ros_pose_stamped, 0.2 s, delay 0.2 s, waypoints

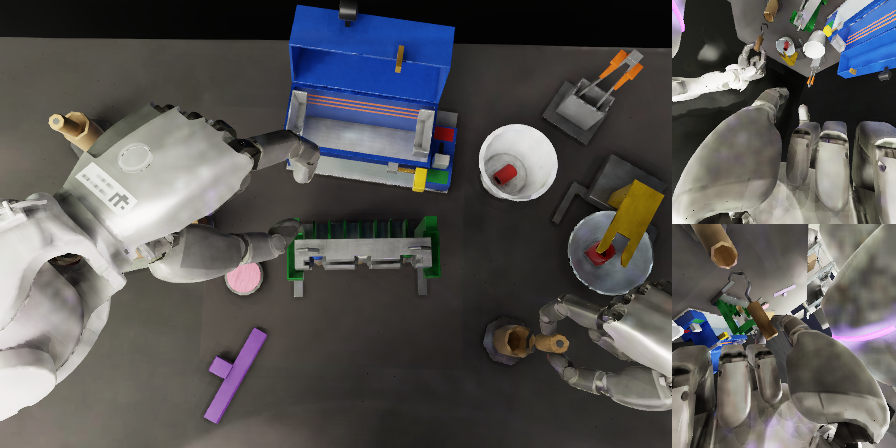R 296 -210 190, -8 64 -76, -98 -18 -5, 17, tips -50 -74 197, -47 -98 196, -29 -70 100, -9 -76 95, 9 -85 85. L 399 50 389, 6 -58 -81, 96 -18 21, 28, tips -46 78 194, -44 113 194, -23 78 97, -4 79 90, 17 85 83. Camera 302 11 866, 16 1 -99, 4 -100 -1
right_pose: {position: {x: 0.2960, y: -0.2104, z: 0.1903}, orientation: {x: -0.728, y: 0.592, z: 0.250, w: 0.240}}
right_gripper: {position: 0.0166}
right_thumb: {thumb_x: -0.0496, thumb_y: -0.0745, thumb_z: 0.1968}
right_index: {index_x: -0.0469, index_y: -0.0975, index_z: 0.1963}
right_middle: {middle_x: -0.0292, middle_y: -0.0704, middle_z: 0.1001}
right_ring: {ring_x: -0.0091, ring_y: -0.0755, ring_z: 0.0951}
right_little: {little_x: 0.0085, little_y: -0.0848, little_z: 0.0846}
left_pose: {position: {x: 0.3986, y: 0.0498, z: 0.3887}, orientation: {x: 0.752, y: 0.584, z: -0.160, w: 0.261}}
left_gripper: {position: 0.0279}
left_thumb: {thumb_x: -0.0463, thumb_y: 0.0782, thumb_z: 0.1939}
left_index: {index_x: -0.0436, index_y: 0.1131, index_z: 0.1935}
left_middle: {middle_x: -0.0234, middle_y: 0.0776, middle_z: 0.0973}
left_ring: {ring_x: -0.0037, ring_y: 0.0788, ring_z: 0.0905}
left_little: {little_x: 0.0165, little_y: 0.0853, little_z: 0.0833}

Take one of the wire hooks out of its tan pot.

right_pose: {position: {x: 0.2959, y: -0.2104, z: 0.2021}, orientation: {x: -0.730, y: 0.592, z: 0.244, w: 0.240}}
right_gripper: {position: 0.0000}
left_pose: {position: {x: 0.3985, y: 0.0497, z: 0.3886}, orientation: {x: 0.752, y: 0.584, z: -0.160, w: 0.261}}
left_gripper: {position: 0.0303}
left_thumb: {thumb_x: -0.0460, thumb_y: 0.0789, thumb_z: 0.1936}
left_index: {index_x: -0.0433, index_y: 0.1121, index_z: 0.1932}
left_middle: {middle_x: -0.0235, middle_y: 0.0777, middle_z: 0.0972}
left_ring: {ring_x: -0.0036, ring_y: 0.0787, ring_z: 0.0906}
